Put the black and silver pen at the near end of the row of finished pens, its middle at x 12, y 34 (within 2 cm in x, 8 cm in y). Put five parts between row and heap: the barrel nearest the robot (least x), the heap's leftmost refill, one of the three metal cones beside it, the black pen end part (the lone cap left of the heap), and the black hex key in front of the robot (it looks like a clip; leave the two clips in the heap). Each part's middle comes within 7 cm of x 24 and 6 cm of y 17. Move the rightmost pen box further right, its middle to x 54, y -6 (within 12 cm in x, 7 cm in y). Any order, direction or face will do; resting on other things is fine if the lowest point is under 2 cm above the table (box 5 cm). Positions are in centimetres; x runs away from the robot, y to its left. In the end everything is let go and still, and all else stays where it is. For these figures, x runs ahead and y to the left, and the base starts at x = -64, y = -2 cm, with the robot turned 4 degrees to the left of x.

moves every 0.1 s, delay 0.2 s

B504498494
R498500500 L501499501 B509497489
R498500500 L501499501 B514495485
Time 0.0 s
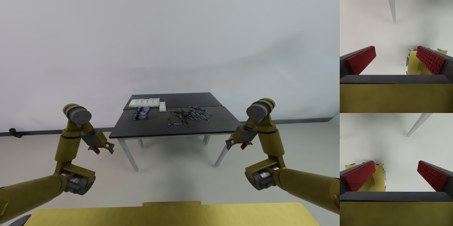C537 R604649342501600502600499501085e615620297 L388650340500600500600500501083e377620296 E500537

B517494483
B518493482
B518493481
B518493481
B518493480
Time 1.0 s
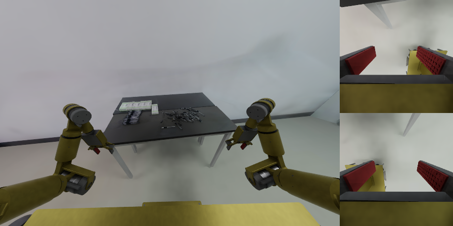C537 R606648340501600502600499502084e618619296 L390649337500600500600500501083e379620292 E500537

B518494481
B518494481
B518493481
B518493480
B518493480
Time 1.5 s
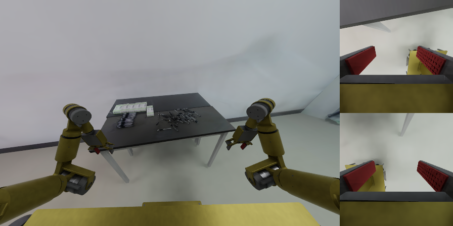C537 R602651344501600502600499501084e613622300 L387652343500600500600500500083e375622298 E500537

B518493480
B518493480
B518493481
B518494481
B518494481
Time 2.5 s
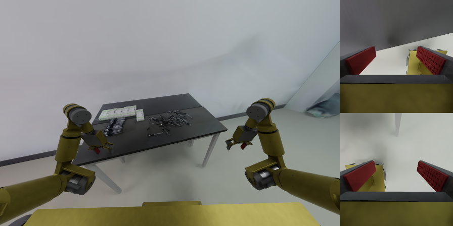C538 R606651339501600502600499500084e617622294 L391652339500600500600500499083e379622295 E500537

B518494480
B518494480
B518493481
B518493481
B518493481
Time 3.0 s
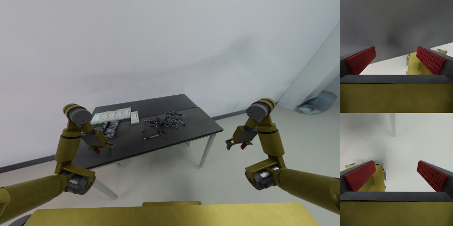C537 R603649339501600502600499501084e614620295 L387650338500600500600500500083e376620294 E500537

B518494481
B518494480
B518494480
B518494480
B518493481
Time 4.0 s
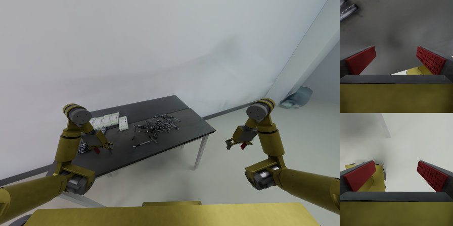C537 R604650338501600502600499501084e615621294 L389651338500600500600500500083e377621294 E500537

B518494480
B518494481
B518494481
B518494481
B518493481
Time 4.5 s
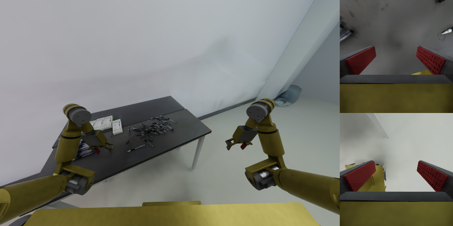C537 R605649342501600502600499503084e617620298 L390650337500600500600500502083e379621292 E500537

B514495486
B509497491
B505499495
hold
hold
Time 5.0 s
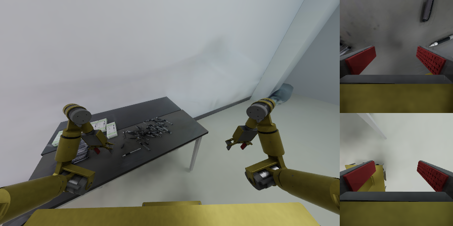C537 R605648343501600502600499502084e617619299 L390649339500600500600500502083e379619295 E500537

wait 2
L500487500
L501474500
L498474512507495502500
L493477523513490503500
L491478527515490503500e486491504
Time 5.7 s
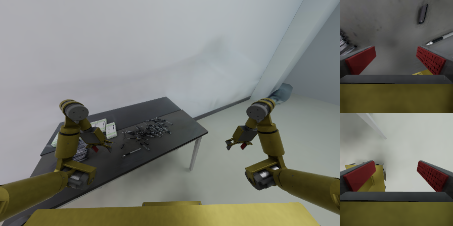C537 R605648343501600502600499502084e617619299 L389641341498600504600502506083e379616298 E500537

L489479530515490504500e484491503
L492488516508494503500
L499497503
hold
hold
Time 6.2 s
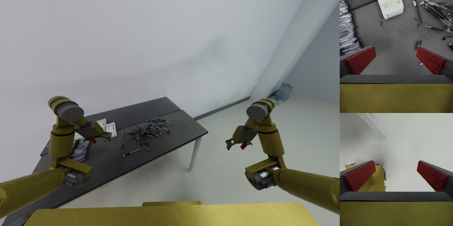C537 R605648343501600502600499502084e617619299 L385633351492597522598504520083e375613300 E500537

L499501504500499500500e498499500
L496504514503496501500e492499498
L493507527507492503500e486499496
L489511536509489504500e481498494
L485515542510488504500e477497493
L481517546512489504500e475496491
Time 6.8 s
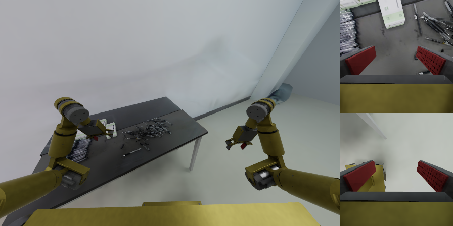C537 R605648343501600502600499502084e617619299 L383636363486594530595504531083e370612298 E500537

L479519545513490505500e474496490
L479520541512491505500e476495491
L481519536511494505500e478494492
L483517529509497504500e481494492
L487513520506498503500e486496494
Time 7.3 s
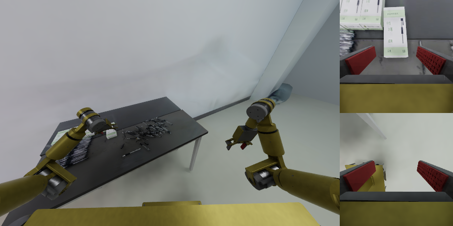C537 R605648343501600502600499502084e617619299 L373645387472583549587501549083e359610294 E500537

L492508511504499502500e492498496
L497503503e496499498
hold
hold
hold
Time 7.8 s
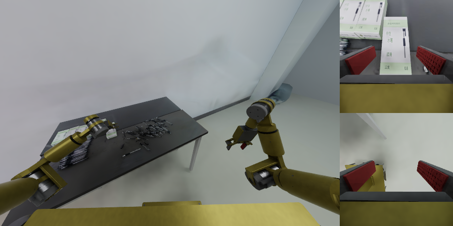C537 R605648343501600502600499502084e617619299 L369649393469579553587500550083e353609291 E500537

hold
L500504498
L501507497
L501510498
L501510499
L500507499
L500507500
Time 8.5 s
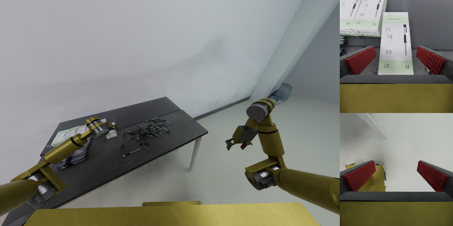C537 R605648343501600502600499502084e617619299 L370652392469579554587500550083e353610290 E500537

L500508500
L500507499
L500506499
L500506500
L500505500
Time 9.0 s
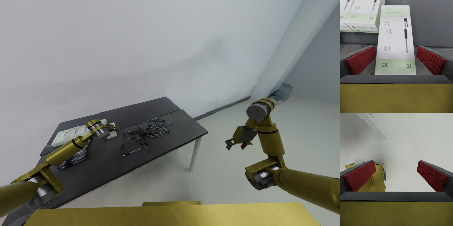C537 R605648343501600502600499502084e617619299 L370656392469579554587500550083e353611289 E500537

L500504500
L500502500500500500478
L500501500500500500478
L499500500500500500483
L500500500500500500492
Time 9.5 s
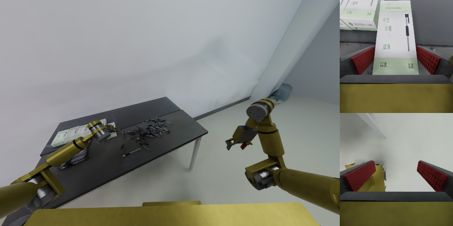C537 R605648343501600502600499502084e617619299 L369657392469579554587500550070e353612288 E500537

L500500500500500500492
L500500500500500500492
L500491500
L500482500
L500487501
L500497501
hold
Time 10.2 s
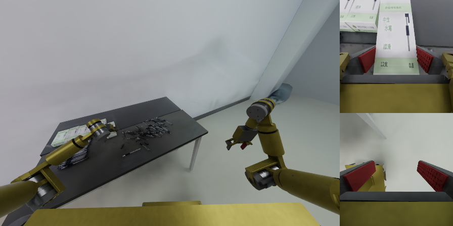C537 R605648343501600502600499502084e617619299 L370654392469579553587500550070e354611289 E500537

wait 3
L503499505
L507498510500501500490
L508497511500502500490
L508497511500502500490
L508497512500502500490
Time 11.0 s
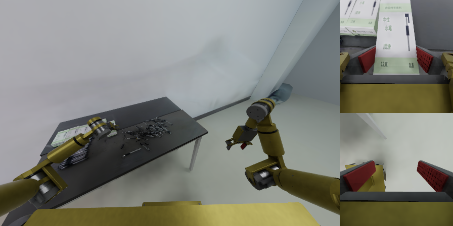C537 R605648343501600502600499502084e617619299 L371653394469579554587500550070e355610291 E500537

L508497512500503500490
L505498507
L504500507
L507500511500502500490
L508499512
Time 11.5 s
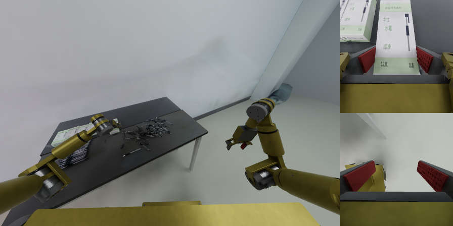C537 R605648343501600502600499502084e617619299 L374652400471579554589500546070e358608295 E500537

L508500511500502499490
L508500511
L507499512500502500490
L505499508
L505500507
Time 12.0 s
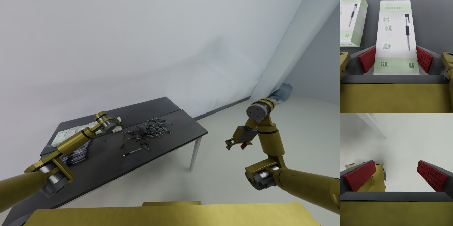C537 R605648343501600502600499502084e617619299 L378652407474579556591500542070e361606298 E500537

L507500510500502500490
L508500511
L507500512500502500490
L508499512
L508499511500502500490
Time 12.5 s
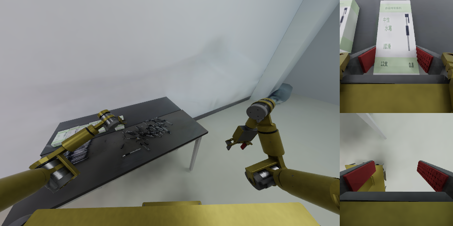C537 R605648343501600502600499502084e617619299 L382652412476579556592500539070e364604301 E500537

L505500507
L504500507
L507499511500502500490
L509499512
L508499511500502500490
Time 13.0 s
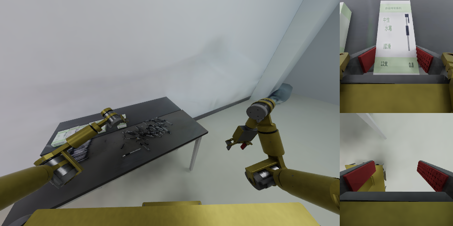C537 R605648343501600502600499502084e617619299 L385652417478579557593500536070e367602304 E500537

L508499511
L507500512500502500490
L505500508
L505501507
L507502510500502500490
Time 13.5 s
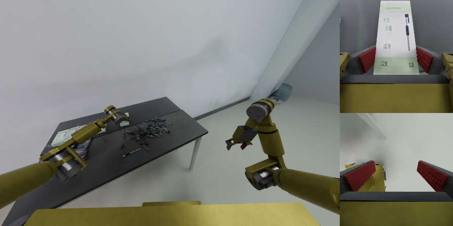C537 R605648343501600502600499502084e617619299 L388652423479579558594500533070e371600308 E500537

L508503511
L507503510500502500494
L508503511500502500494
L508503511500502500494
L505502508500502500504
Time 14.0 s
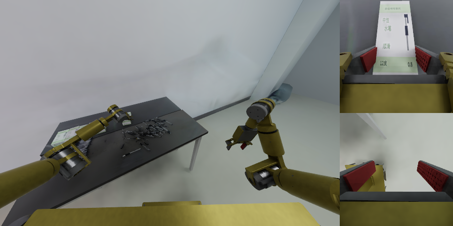C537 R605648343501600502600499502084e617619299 L392654428481579558595500530067e375598310 E500537

L502505503
L500509500
L500508499
L500505500
L500502500500500500516
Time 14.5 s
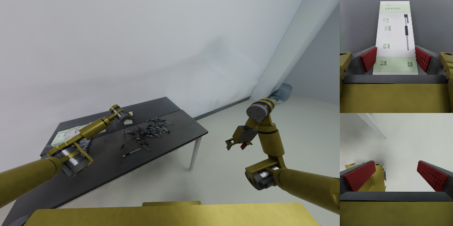C537 R605648343501600502600499502084e617619299 L394656431483579559596500528067e377597311 E500537

L500501500500500500516
L500501500500500500513
L501500500500500500506
hold
hold
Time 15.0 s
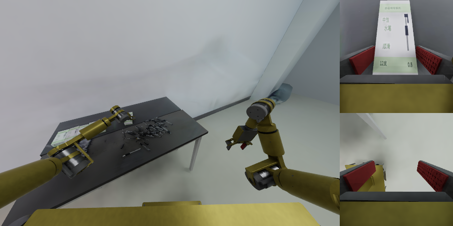C537 R605648343501600502600499502084e617619299 L394657431483579559596500528080e377596311 E500537

hold
L500485500
L500470500
L502461487494497497460
L503458472486493494460
L506457466485493493460
L507460462486494493468
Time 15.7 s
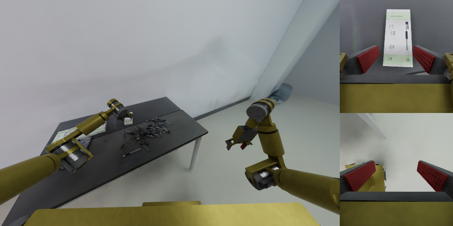C537 R605648343501600502600499502084e617619299 L394643424483586549594500533053e378589314 E500537

L504478478492497496487
L502493497
hold
hold
hold
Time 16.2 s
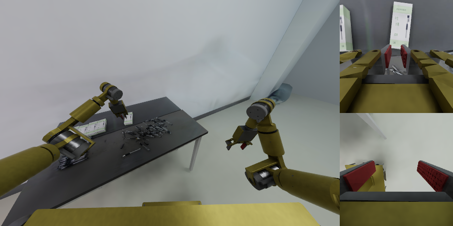C537 R605648343501600502600499502084e617619299 L396633414486592536592499538021e380580318 E500537

L500514483494497497500e499504499
L504543443480490490500e497512496
L509555416470486487500e497516495
L509538432476490490500e499513496
L504513472491497496500e499506498
L501502496
hold
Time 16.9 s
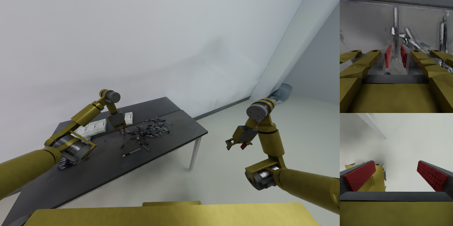C537 R605648343501600502600499502084e617619299 L400652385499600500585501553021e379585316 E500537

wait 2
L500505500e501502500
L500515500e501506498
L500517499e501507498
L500509499e501503499
hold
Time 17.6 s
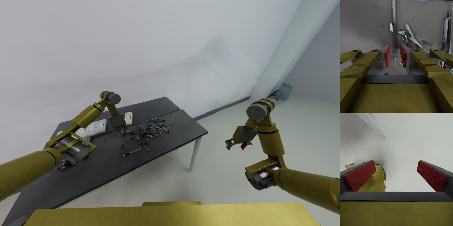C537 R605648343501600502600499502084e617619299 L400655385500600501585500553021e379587315 E500537

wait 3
L499500500
L498501499
hold
hold
L500501500
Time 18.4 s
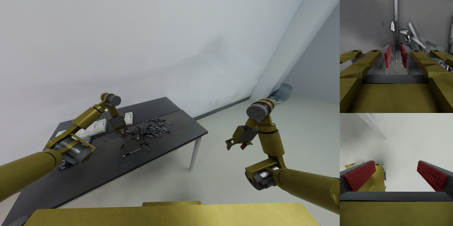C537 R605648343501600502600499502084e617619299 L400657385500600500585500553021e379588315 E500537

L500502500
hold
L500501500
L500502500
L500502500
hold
L500502500
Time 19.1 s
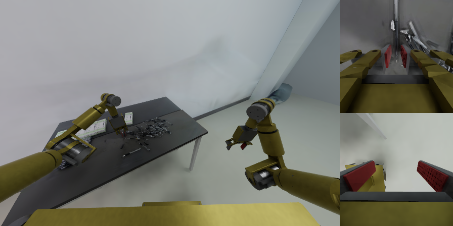C537 R605648343501600502600499502084e617619299 L400658385500600500585500553021e379589315 E500537

hold
L500501500e505500501
L500500500
hold
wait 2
L499500500500500500495
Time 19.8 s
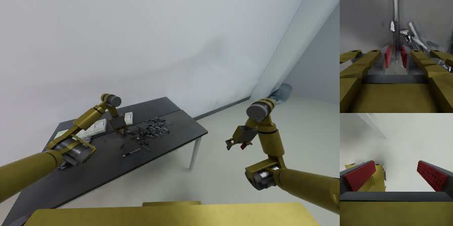C537 R605648343501600502600499502084e617619299 L400658385500600501585500552021e379589315 E500537

L500500500500500500495
L500500500500500500495
L500500500500500500495
L500500500500500500495
L500500500500500500495
L501486501500500500495
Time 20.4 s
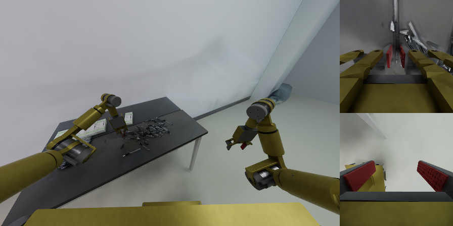C537 R605648343501600502600499502084e617619299 L400658385500600501585500552013e379588315 E500537

L500473500500500500495
L492475497500508500495
L485481494500517500495
L480483492500511500495
L477483490500504500500
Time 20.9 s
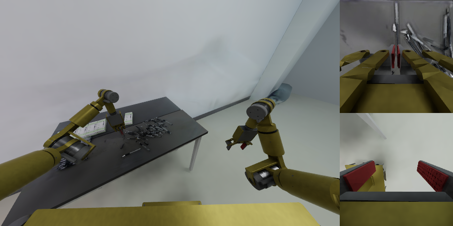C537 R605648343501600502600499502084e617619299 L398650383499600500590501544002e378586315 E500537

L486490494
L497497499
L500500500500500500508
hold
hold
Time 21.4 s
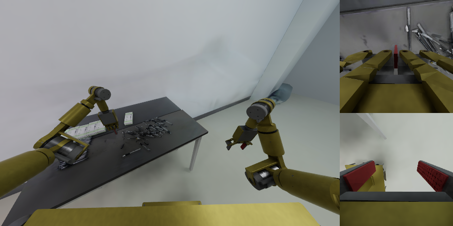C537 R605648343501600502600499502084e617619299 L390645380499600500593501538000e371584314 E500537

L500497500500500500518
L500496500500500500518
L500498501500500500514
L500499501500500500505
hold
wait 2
